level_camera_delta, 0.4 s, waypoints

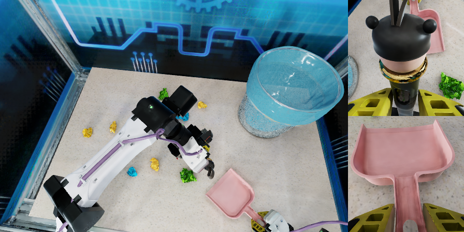R 269 713 -23, -47 62 63, 79 -2 62, 25. L 74 560 154, 62 73 -29, -71 36 -60, 23. Camera 763, -1 89 45, 100 1 0

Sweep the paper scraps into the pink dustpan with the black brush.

R459491494507486505475 L481469511459488481477
